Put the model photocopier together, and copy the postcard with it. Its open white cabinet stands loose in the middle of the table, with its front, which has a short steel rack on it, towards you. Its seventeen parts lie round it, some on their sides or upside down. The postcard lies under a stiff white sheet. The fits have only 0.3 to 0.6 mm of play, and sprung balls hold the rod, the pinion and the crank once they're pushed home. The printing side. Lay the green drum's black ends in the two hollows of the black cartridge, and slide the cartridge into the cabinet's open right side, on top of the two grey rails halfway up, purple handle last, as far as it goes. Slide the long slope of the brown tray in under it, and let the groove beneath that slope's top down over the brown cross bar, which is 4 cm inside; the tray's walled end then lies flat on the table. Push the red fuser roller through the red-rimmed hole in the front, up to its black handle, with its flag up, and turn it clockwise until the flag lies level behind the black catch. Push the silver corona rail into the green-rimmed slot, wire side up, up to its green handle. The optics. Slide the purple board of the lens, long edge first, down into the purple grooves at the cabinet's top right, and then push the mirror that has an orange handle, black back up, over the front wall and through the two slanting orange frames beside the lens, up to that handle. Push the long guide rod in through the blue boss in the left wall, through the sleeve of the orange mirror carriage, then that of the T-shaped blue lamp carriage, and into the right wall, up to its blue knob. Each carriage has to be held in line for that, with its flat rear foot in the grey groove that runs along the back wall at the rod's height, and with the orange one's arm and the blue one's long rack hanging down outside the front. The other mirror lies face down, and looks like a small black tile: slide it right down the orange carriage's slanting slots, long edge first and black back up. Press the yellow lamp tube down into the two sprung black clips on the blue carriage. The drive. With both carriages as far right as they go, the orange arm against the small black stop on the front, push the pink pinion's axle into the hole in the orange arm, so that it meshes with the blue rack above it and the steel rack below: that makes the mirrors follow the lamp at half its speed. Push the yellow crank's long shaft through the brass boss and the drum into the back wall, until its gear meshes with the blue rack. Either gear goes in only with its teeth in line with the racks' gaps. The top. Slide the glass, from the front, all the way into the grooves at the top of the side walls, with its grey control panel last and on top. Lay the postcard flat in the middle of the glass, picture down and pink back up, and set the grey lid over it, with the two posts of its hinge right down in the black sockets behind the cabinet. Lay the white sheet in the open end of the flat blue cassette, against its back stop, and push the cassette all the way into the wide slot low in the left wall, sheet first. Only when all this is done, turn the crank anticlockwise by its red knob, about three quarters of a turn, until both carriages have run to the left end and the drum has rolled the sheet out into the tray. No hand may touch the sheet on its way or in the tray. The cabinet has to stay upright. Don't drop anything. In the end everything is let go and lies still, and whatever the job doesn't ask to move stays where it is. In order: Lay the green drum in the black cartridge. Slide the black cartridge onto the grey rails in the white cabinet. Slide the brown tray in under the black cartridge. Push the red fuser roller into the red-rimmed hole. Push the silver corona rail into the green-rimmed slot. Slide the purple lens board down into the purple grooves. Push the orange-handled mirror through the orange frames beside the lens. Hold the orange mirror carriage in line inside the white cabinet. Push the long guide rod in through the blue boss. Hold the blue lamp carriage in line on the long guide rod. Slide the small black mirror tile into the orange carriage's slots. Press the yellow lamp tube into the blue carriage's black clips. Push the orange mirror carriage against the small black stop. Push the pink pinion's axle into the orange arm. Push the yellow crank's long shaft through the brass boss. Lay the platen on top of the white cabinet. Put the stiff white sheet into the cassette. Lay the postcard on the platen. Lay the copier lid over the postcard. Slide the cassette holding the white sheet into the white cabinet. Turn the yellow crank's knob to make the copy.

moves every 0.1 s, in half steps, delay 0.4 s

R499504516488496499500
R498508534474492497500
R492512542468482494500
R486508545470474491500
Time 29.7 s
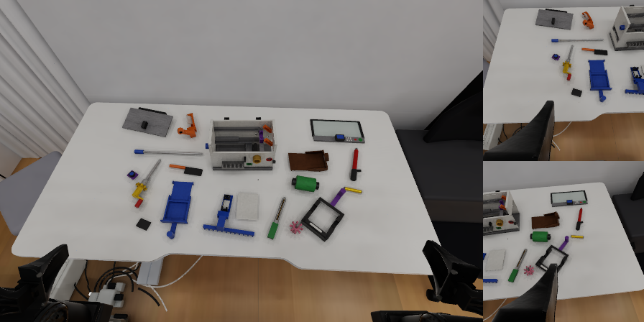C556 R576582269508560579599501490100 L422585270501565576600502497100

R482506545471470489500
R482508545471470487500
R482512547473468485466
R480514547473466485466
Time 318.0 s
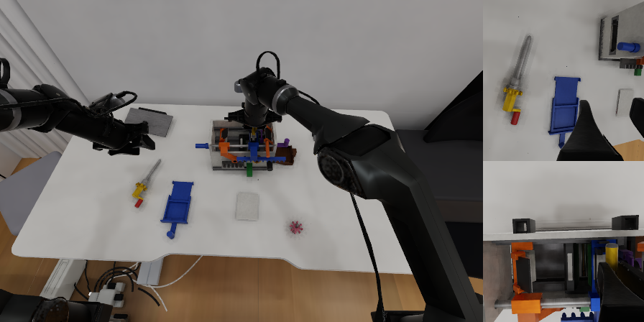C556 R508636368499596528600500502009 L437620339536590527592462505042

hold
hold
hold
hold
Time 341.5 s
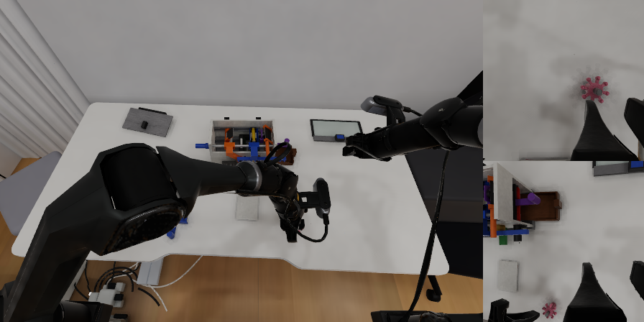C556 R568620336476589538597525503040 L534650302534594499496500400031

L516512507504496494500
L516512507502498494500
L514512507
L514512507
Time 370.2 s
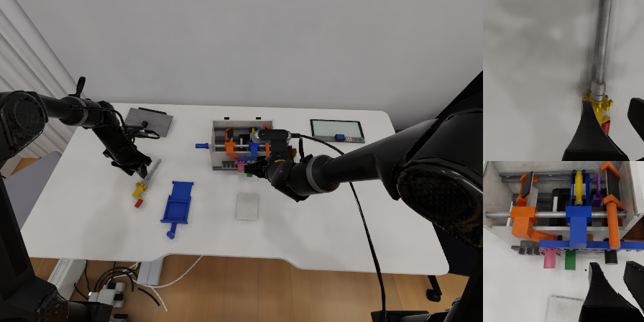C556 R518636339486576563599509510026 L419655340507599487595490472038

R577480482480498507500
R555486483486498505500
R553486481488496505500
R561484481486498507500
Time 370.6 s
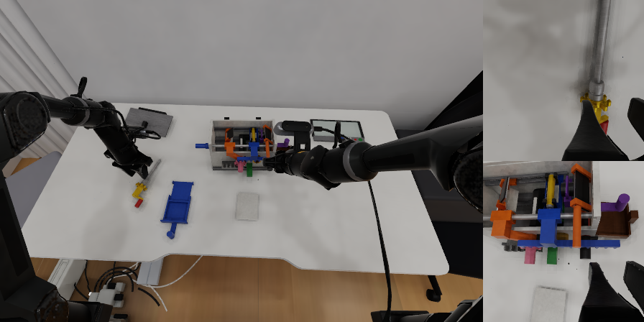C556 R529632339483581557599515508026 L420656339507599486595489472038

R575480482484498509500
R553488483488498507500
R551486482490498506500
R557484481488500509500
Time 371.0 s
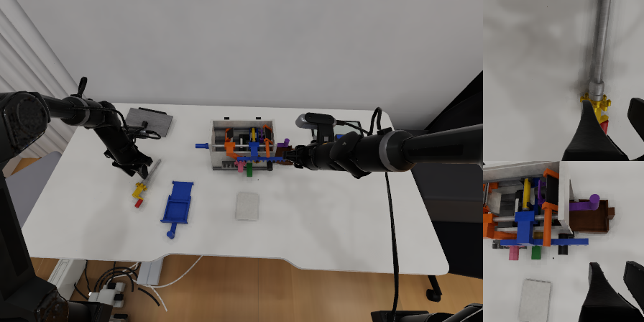C556 R540628338480584551598519507026 L420656339507599486595489472038

R567480483488502509500
R549486484490500506500
R537484488492498504500
R532482492492496502500
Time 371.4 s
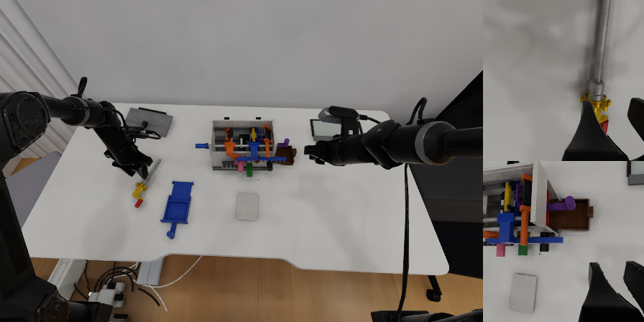C556 R550626338478585548597522506026 L420656339507599486595489472038

R532482496494498500500
R528484495494500500500
R522486495494500502500
R516488495
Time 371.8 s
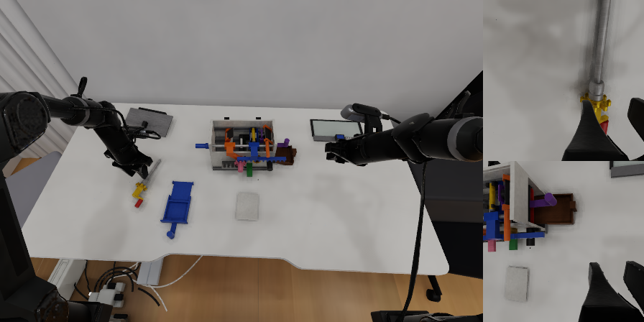C556 R560623337476587543597525504026 L420656339507599486595489472038

R514488495496500502500
R512490495
R512488495
R512488497496500500500
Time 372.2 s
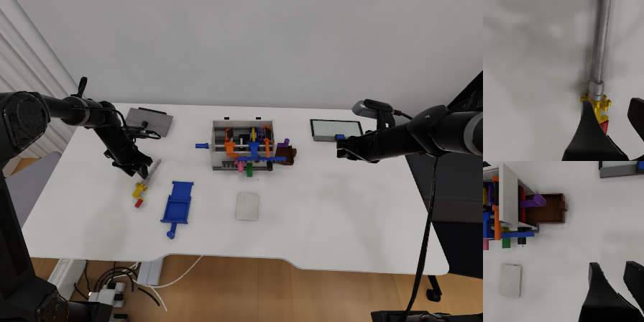C556 R565622337476588540597525503026 L420656339507599486595489472038

R506490498
R500492498
R496494496
R496496498
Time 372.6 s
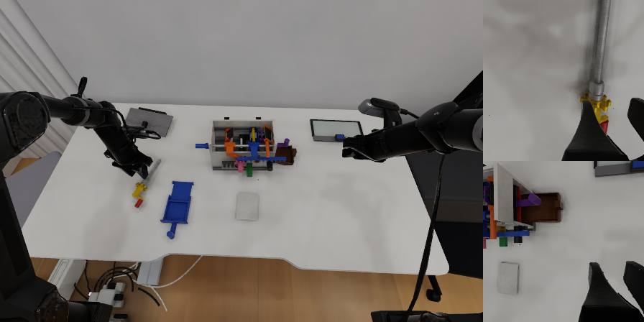C556 R568621336476589539597525503026 L420656339507599486595489472038

R496496498
R496494498
R496496498
R496496498
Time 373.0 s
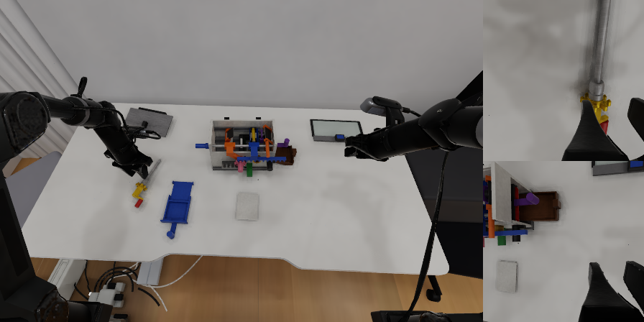C556 R568621336476590538597524502026 L420656339507599486595489472038

hold
hold
hold
hold
L502518498
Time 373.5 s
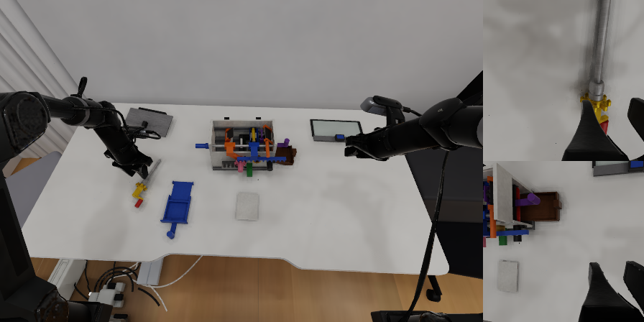C556 R568620336476589538597525502026 L420656339507599486595489472038

L502532498
L502538500
L502532502
L502526506
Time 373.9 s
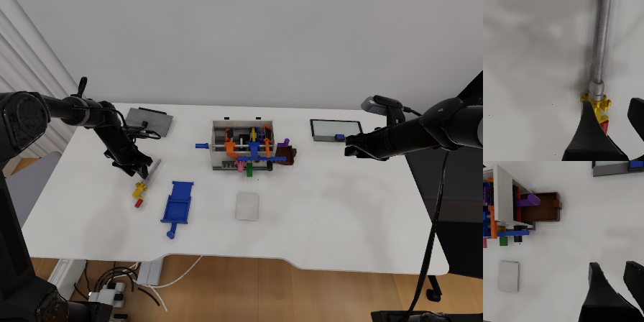C556 R568620336476589538597525502026 L420656339507599485595489472038

L502522506
L502520506
L502520504
L502520504
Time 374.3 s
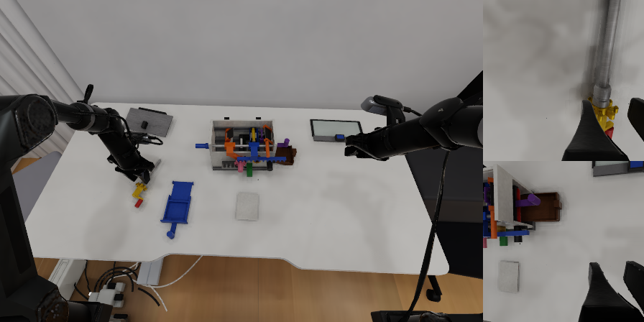C556 R568620336476589538597525502026 L420661338507598483595488473038

L502520504
L502516504
L502510504
L502504504
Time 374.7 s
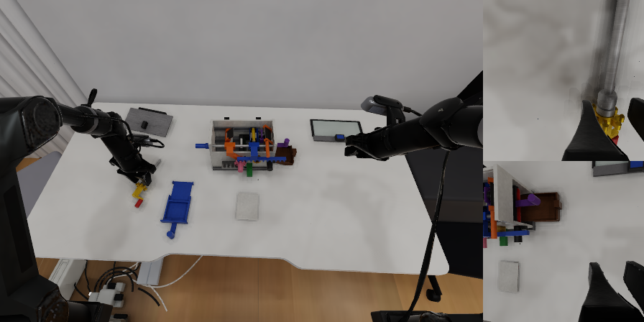C556 R568620336476589538597525502026 L420664338507598483595489473038

L502502506
L502502504
L502502506
L502502504
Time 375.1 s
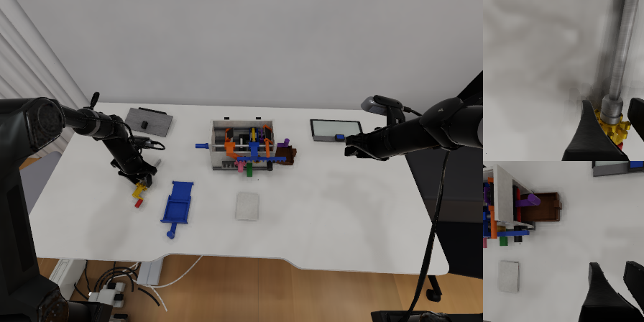C556 R568620336476589538597525502027 L420666337506598483596489473038

hold
hold
hold
hold
hold
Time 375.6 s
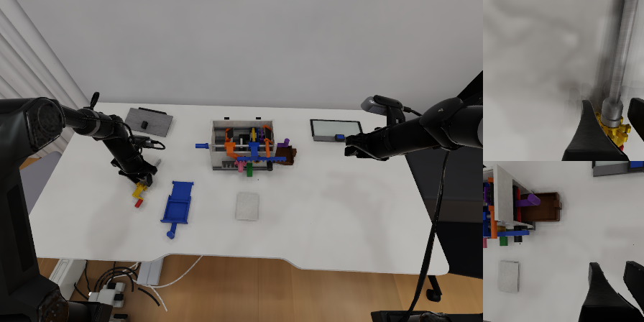C556 R568620336476589538597525502027 L420666338507599485595489472038

L500500498500500500462
L500500500500500500462
L500500500500500500478
L500500502500500500485
L500500500500500500485
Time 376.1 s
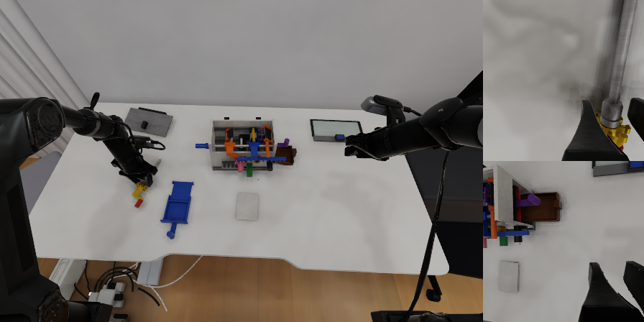C556 R568620336476589538597525502027 L420666338507599485595489472030

L500500502500500500485
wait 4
R482502495508488494509 L504470500500496500490
R463502490513476487509 L508440496498490500490
R464502492513478487500 L508438496498490500490
R462498496517476485500 L524442491496478498490
R456498494519472483500 L541452484492464496490
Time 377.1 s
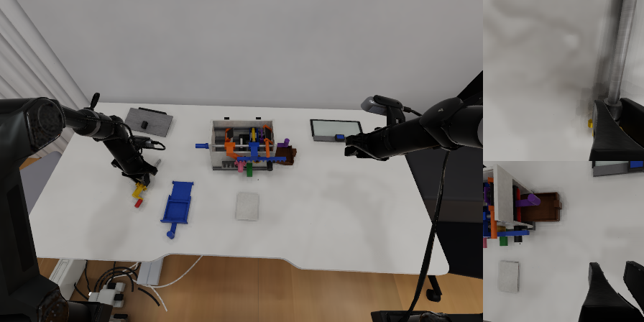C556 R568620336476589538597525503029 L420666338507599485595489472017

R450498492523468481500 L555458481490454494490
R445500491523466479500 L561460483490450494490
R446498493525466479500 L561462485490450494490
R448498492525466479500 L559464485490450496490
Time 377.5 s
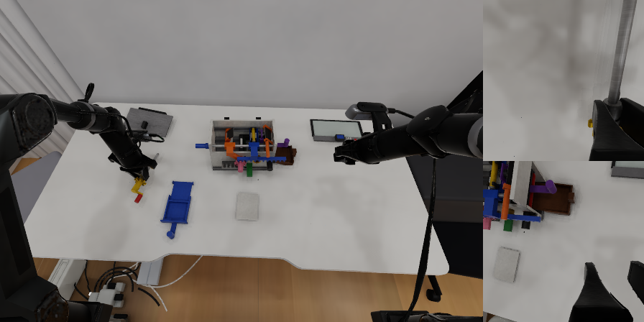C556 R561620333476589540597517520035 L422659339508599486597489479017

R448498492525466479500 L559464485490450496490
R448498492525468479500 L559464485492450494490
R448498492525468479500 L561464485492450494490
R450498492525468479500 L559464485492450494490
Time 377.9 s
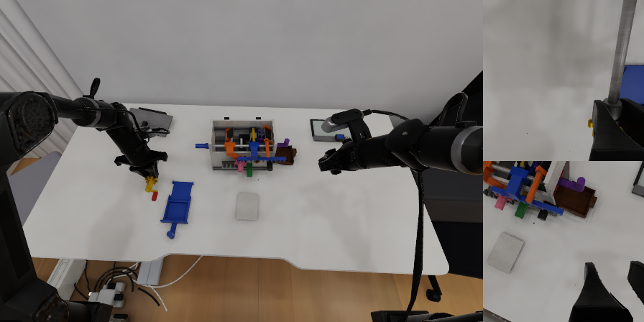C556 R550621330476586545590501545035 L433653337515598485599487509017

R450498492527466479500 L560466489492448496490
R448498492527466479500 L560466491494448496490
R446498493527466479500 L560466493494448496490
R445500491527466479500 L560466495494448496490
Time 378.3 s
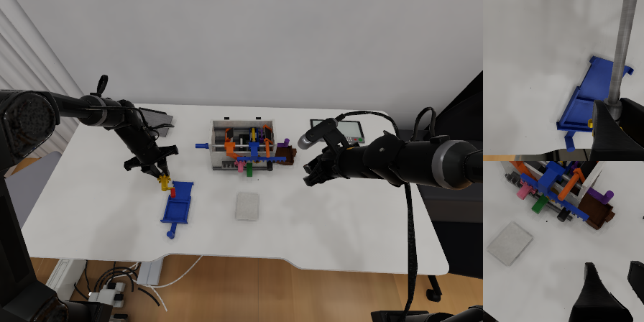C556 R540621328476583551577485562035 L443649334520597485593486535017

R447504490527466479500 L558466497496448496490
R447506488527468479500 L558466495496448494490
R445506491527468479500 L558466495496448494490
R443504491529468477500 L558466495496448494490
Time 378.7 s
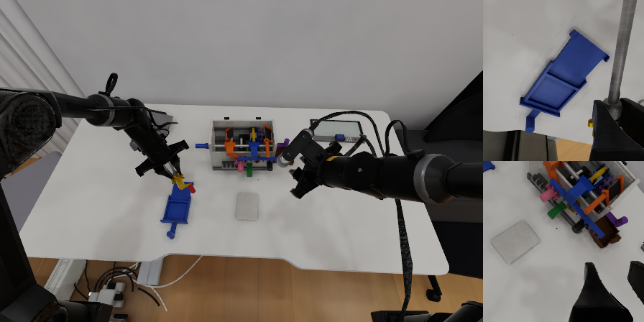C556 R530620325473578557560467573035 L454645332525596486579488560017

R445504491529468477500 L558466497496448496490
R445504491529470477500 L558464497494450496490
R445504491531472479500 L558466497494448496490
R443502491533472478500 L558464495496448494490
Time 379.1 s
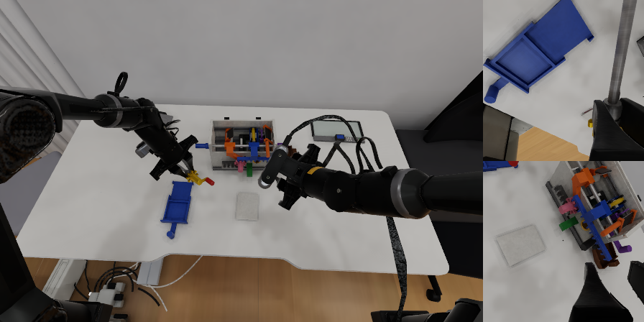C556 R520620323469572562538450578035 L464641331530595491560489579017

R442500493533474480500 L538472500498464496490
R440498495535476480500 L518480503500480498490
R438494497535476480500 L502488504502492498490
R436492497537478480500 L498488504
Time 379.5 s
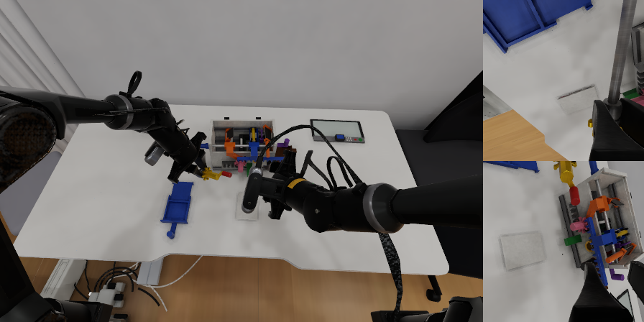C556 R511621320465567565518436575035 L473638330532595495540492591017

R436498507535480484500 L498488506
R443504515531484486500 L498488504
R451506520526490491500 L498490502
R461504526518494495500 L498494502
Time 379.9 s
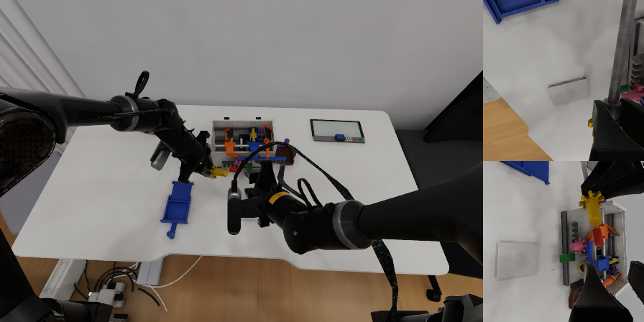C556 R501622317461560570496423564035 L477636330533594497529493595017

R471504527512498499500
R479506527508500502500
R485504527506500502500
R489504527
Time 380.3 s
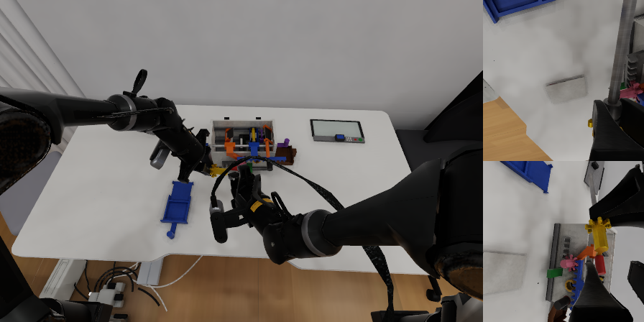C556 R492624318459553574483416551035 L477635330534594499529491595017

R491502526
R491504524
R491506524
R493504518
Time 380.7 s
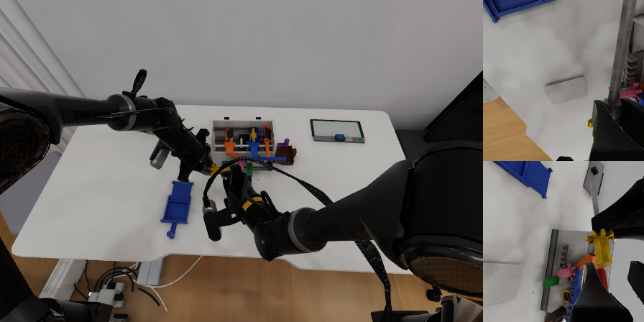C556 R489625320458552574481415549035 L477635330534594499529491595017

R497502514
R498500510
R498500510
R498500510
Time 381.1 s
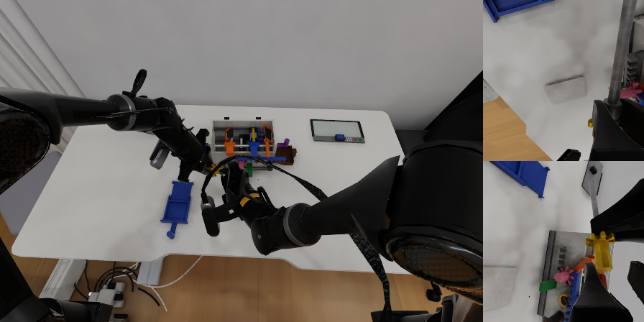C556 R488626323458551575481414548035 L477635330534594499528491595017

R498500510
R498500508
R500498506
R500496504
hold
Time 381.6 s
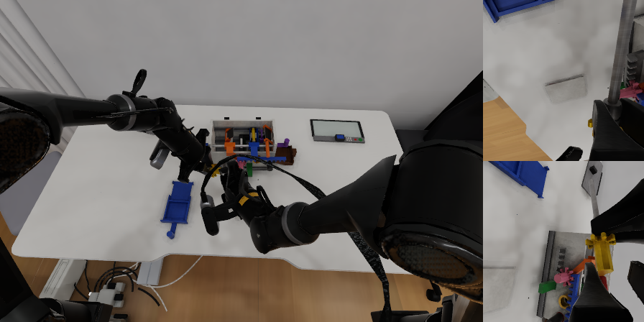C556 R488627323458551575482414548035 L477635330534594499528491595017

hold
hold
hold
hold
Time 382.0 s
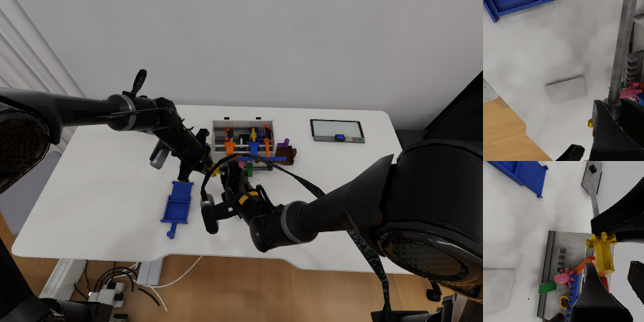C556 R488627324458551575482414549035 L477635330534594499528491595017

hold
R494506508502500500500
R489512517506500500500
R489514521506500500500
R493510514
R493508512
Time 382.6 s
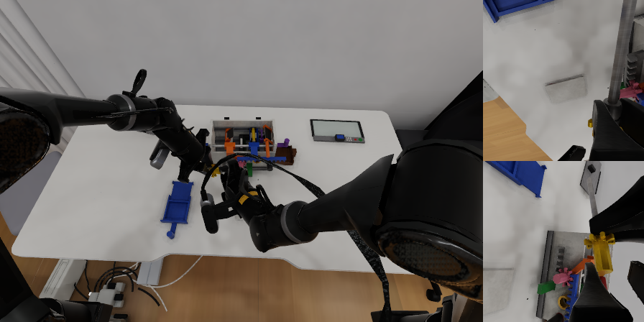C556 R487627324458550575483414548035 L477635330534594499528491595017

R493508512
R493510512
R493510512
R492510510
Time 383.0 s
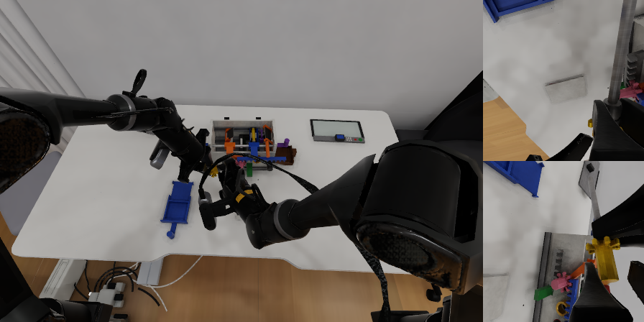C556 R486628327458548577483413546035 L477635330534594499528491595017

R496510506
R498510500
R500508498
R500506496
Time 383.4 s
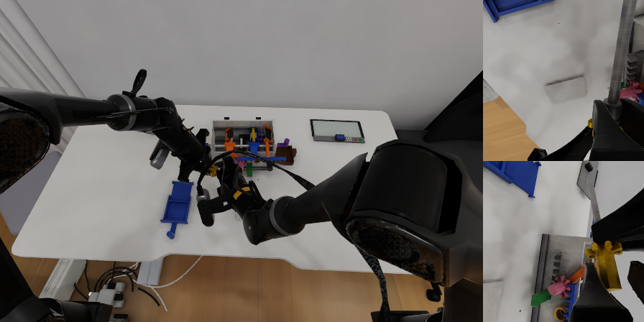C556 R484629330458547578484412545035 L477635330534594499528491595017

R500506496
R500506496
R500506496
R500504498
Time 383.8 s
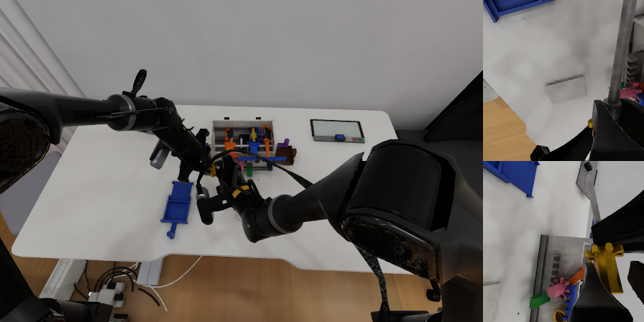C556 R484630330458547578484412545035 L477635330534594499528491595017

hold
R500502498500500500465
R500500500502500500465
R500500500502500500481
R500500500502500500484
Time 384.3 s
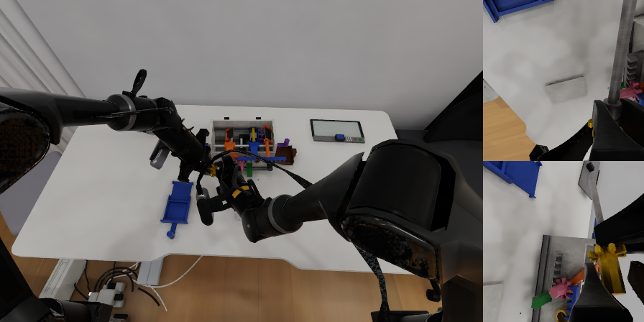C556 R484630330458548577483413546035 L477635330534594499528491595017

R500500500502500500484
R500500500502500500484
hold
hold
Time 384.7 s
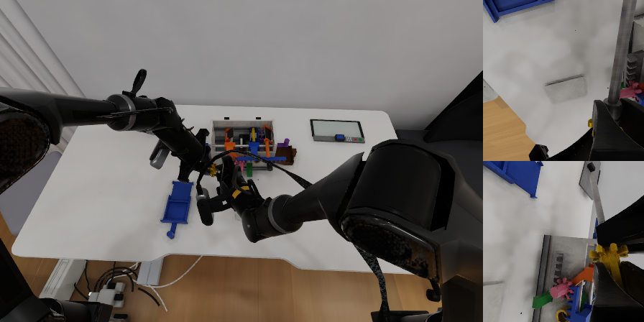C556 R484630330458548577483413546017 L477635330534594499528491595017

hold
hold
L500500498498500500515
L500502498498500500515
L500500500500500500511
